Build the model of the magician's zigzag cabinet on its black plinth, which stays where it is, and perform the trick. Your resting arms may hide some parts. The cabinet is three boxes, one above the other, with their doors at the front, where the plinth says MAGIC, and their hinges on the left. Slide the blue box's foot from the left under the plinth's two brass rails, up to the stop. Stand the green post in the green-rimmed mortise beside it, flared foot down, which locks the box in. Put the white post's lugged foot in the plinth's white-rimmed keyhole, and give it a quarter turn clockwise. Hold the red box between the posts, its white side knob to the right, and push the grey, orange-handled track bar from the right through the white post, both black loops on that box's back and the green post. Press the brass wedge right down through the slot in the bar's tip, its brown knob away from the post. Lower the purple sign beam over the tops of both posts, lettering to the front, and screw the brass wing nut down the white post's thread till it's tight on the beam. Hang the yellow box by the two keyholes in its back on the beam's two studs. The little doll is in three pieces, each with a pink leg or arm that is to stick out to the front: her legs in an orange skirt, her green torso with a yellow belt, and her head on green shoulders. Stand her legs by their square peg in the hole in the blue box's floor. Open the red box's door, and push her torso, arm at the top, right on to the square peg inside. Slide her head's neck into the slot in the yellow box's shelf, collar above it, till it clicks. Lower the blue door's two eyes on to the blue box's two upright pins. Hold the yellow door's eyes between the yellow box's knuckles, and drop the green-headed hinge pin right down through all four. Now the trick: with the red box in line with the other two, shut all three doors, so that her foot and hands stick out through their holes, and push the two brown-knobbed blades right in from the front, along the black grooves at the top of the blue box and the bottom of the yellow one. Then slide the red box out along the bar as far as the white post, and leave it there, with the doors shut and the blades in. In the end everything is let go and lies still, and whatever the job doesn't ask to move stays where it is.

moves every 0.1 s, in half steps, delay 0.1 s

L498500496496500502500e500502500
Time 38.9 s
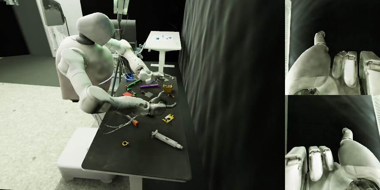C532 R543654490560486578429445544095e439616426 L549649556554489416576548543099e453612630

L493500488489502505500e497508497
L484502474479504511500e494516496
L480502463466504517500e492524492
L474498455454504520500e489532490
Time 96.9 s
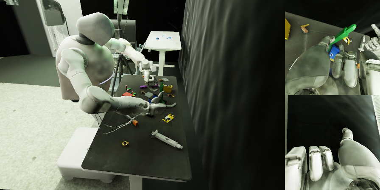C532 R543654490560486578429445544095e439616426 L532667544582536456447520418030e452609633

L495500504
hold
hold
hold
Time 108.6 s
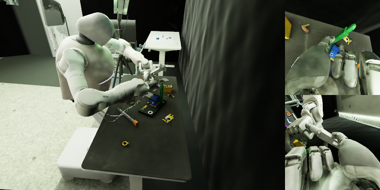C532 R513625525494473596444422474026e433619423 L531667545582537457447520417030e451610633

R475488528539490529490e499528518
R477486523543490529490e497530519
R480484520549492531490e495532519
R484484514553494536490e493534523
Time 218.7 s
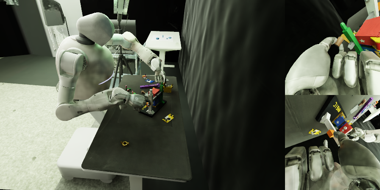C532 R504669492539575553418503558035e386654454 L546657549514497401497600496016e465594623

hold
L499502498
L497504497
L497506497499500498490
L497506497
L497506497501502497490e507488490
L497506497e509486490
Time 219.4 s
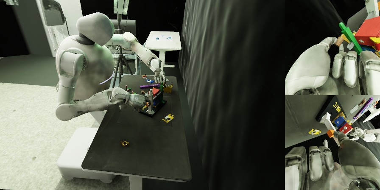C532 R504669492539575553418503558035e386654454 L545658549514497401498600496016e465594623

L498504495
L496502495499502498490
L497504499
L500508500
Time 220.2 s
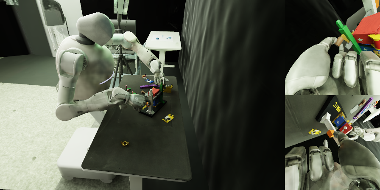C532 R504669492539575553418503558035e386654454 L544660548513496401499600496016e467592620

L500506500
L499508498
L499508498
L500506500
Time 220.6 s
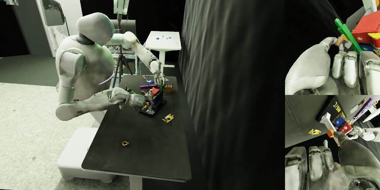C532 R504669492539575553418503558035e386654454 L545662548513497401500600496016e467592619

L500506500
L499506498e507492490
L499506498e506492489
L500504500
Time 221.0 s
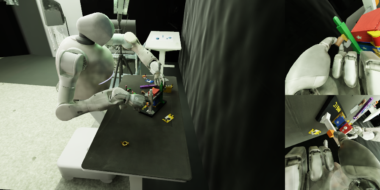C532 R504669492539575553418503558035e386654454 L545663548513497401499600496016e468592617

L500506500
L500508500
L499508498
L499506498
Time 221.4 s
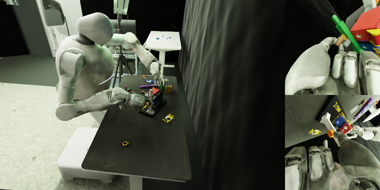C532 R504669492539575553418503558035e386654454 L545665548513497401500600497016e468593616

L498506501
L498506501
L500508500e506496489
L500508500e507496486
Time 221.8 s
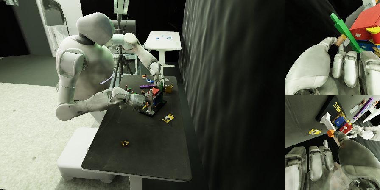C532 R504669492539575553418503558035e386654454 L545666548513496401500600496016e468594616

L499506498
L499504498
hold
hold
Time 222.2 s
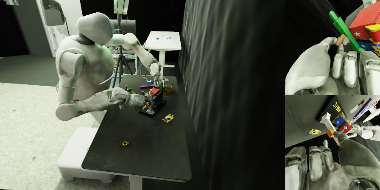C532 R504669492539575553418503558035e386654454 L545667548513497401500600496016e469594614

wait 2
L500504500
L500506500
L500508500
L498506501
L498506501
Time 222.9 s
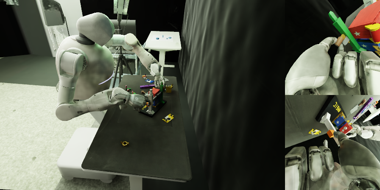C532 R504669492539575553418503558035e386654454 L545667547513496401500600496016e469594613

L500500500500500500490
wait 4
L500502500500500500521
L500502500500500500521
L500502500500500500515
hold
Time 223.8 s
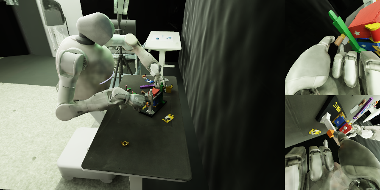C532 R504669492539575553418503558035e386654454 L545668547513495401500600495031e469595613

hold
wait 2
L499500507
L499500513
L500500515
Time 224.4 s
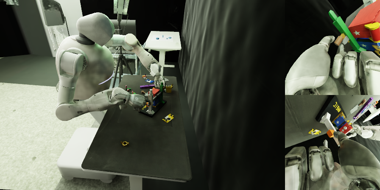C532 R504669492539575553418503558035e386654454 L545668548513495401500600495031e469595614

L499500513
L499500512
L498500510
L498500510
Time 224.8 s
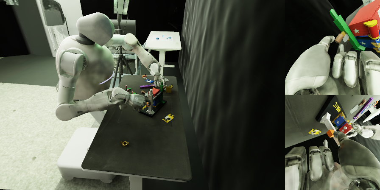C532 R504669492539575553418503558035e386654454 L545668551513495401500600495031e469594615

L498500510
L499500507e504490494
L499500507e504490494
L500498504
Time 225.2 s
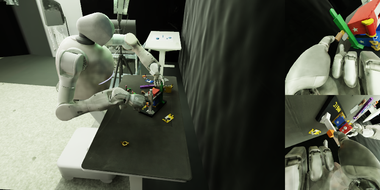C532 R504669492539575553418503558035e386654454 L544668553513495401500600495031e469594615

L501500506
L501500506
L500500509
L500500509
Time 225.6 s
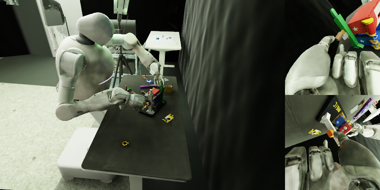C532 R504669492539575553418503558035e386654454 L544668554513495401500600495031e469593615

L499500507
L499500507
L499500507
L500500504
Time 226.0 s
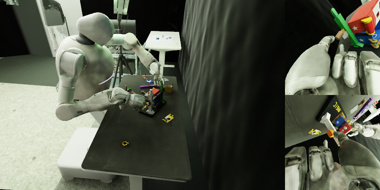C532 R504669492539575553418503558035e386654454 L544668555513495401500600495031e469593616

Le504492494
Le506492493
hold
hold
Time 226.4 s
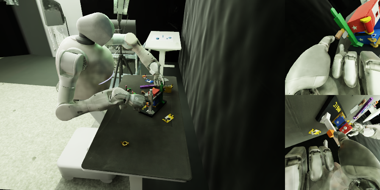C532 R504669492539575553418503558035e386654454 L544668556513495401500600495031e469593615

hold
hold
hold
hold
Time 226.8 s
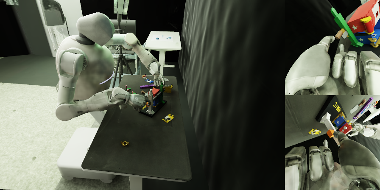C532 R504669492539575552418503558035e386654454 L544668556513495401500600495031e469592615

L494496507e496496511
L481490526500498504500e485488535
L468476547500498509500e467480565
L457458556500498509500e450474585
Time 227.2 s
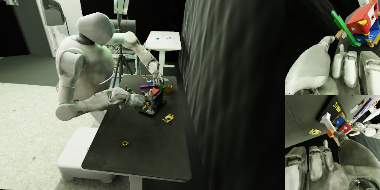C532 R504669492539575552418503558035e386654454 L541666559513495401498600495032e466591621

L453440558e433470592
L453426551499500498500e425474587
L459422546499502492500e424478575
L468434536500500491500e434484555
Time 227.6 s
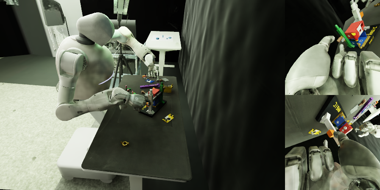C532 R504669492539575552418503558035e386654454 L531652570513495401497600494032e453585638

L481460521502500495500e457490532
L493486510e483496512
hold
hold
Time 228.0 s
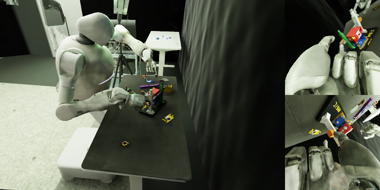C532 R504669492539575552418503558035e386654454 L527645574512495401500600495032e445583645

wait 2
L501500497500498500500e498500501
L507496490494494501500e500506500
L514492483487490501500e502512499
L521488473485486505500e505518496
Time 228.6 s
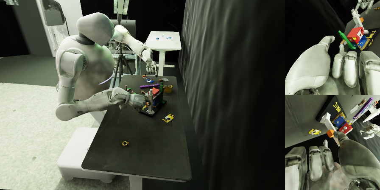C532 R504669492539575552418503558035e386654454 L528644573515492401500600492032e445585645

L525486467479480507500e505524496
L530486465474474509500e504532494
L535488470470472511500e504538494
L538490472465468515500e501544493
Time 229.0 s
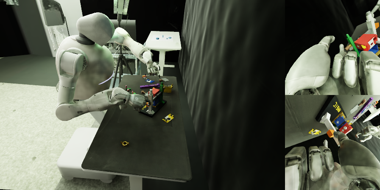C532 R504669492539575552418503558035e386654454 L535641566532476408497597474032e446590644

L538496481466464522500e499548492
L537504490466462526500e492550492
L536514502463460529500e488556492
L530528513461458535500e483558492
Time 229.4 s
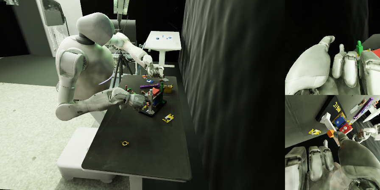C532 R504669492539575552418503558036e386654454 L544640565560462430493585448032e445601642

L524538525463458540500e477558493
L515552535465458544500e469560494
L504564544464458546500e462558493
L493574549463462551500e456556493
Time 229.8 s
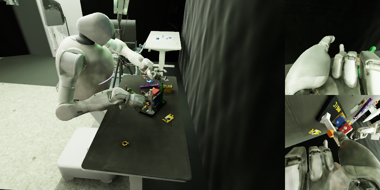C532 R504669492539575552418503558036e386654454 L549650572589470466492564423032e439613641

L480580555465464550500e451552493
L468582556467466549500e446548495
L457582556467470549500e443542494
L449580557468474547500e439536496
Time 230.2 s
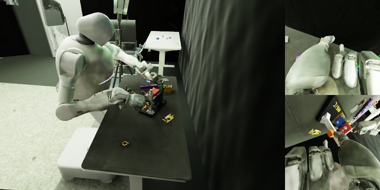C532 R504669492539575552418503558036e386654454 L543668585600501496496538408032e428624639

L442574556469476544500e437530497
L436564554471478539500e437524497
L436556552474482535500e439518496
L437548550474484531500e442514497
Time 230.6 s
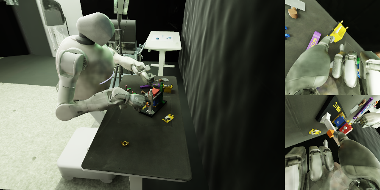C532 R504669492539575552418503558036e386654454 L530683597594533510505516401032e415630639

L440538543478486525500e446510497
L445530539481488521500e453506497
L453522533484490518500e460502498
L462514528489492514500e469500498
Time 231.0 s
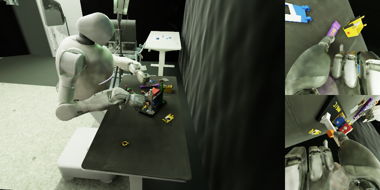C532 R504669492539575552418503558036e386654454 L518691606585551512514501401032e404632638

L471508519492496508500e476500500
L484506509495498504500e487500499
L495502502e496500500
hold
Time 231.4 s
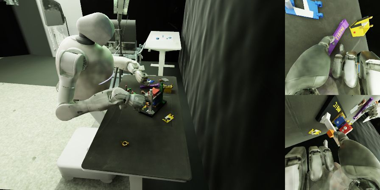C532 R504669492539575552418503558036e386654454 L513693610582556512517497401032e400632638

hold
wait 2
L506510499502502499509
L513520501504502500509
L513516499502500499505
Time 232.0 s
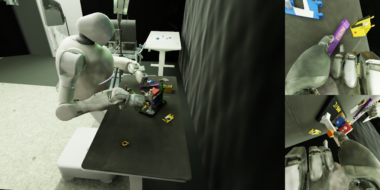C532 R504669492539575552418503558036e386654454 L513694610582556512516498401037e401633637

L513514501
L516520502
L513516501
L506504499
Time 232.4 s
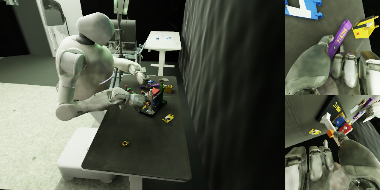C532 R504669492539575552418503558036e386654454 L516698610582556513516498401039e404635635

hold
L500506500502500499492
L501510497502500499492
L501506497500500500464
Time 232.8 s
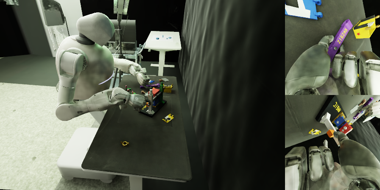C532 R504669492539575552418503558036e386654454 L517699610582556513516499401036e405635635

L503500501500500500467
L501500502500500500478
L500500500500500500478
L500500500500500500478
L500468500
L500434500
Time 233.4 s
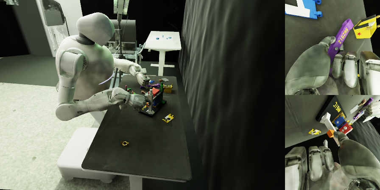C532 R504669492539575552418503558036e386654454 L517698610582556513516499401024e405635635

L501426502
L501428502
L501460502e501476522
L499492503e503488512
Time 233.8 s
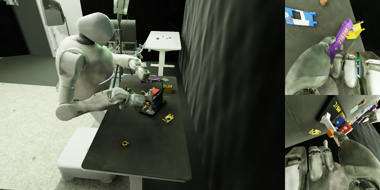C532 R504669492539575552418503558036e386654454 L517684610582556513516499401024e403630640

hold
hold
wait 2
L508494492501502497490e507500501
L528476475504508489490e522498501
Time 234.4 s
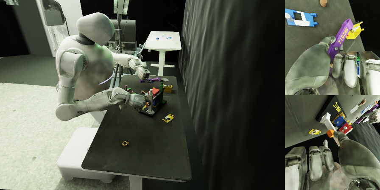C532 R504669492539575552418503558036e386654454 L517683610582556513516499401024e404629641

L551452452510516478490e540496502
L565430430514524468490e556490504
L573408413517530460490e568484505
L571394408521532454490e571476504
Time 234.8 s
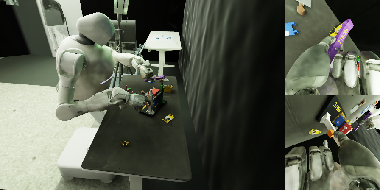C532 R504669492539575552418503558036e386654454 L529671598592538504502506400024e413627641

L559388405522536451490e570468506
L542390407522538451490e566460506
L529398415523536453490e559456505
L516410427524532459490e550458504
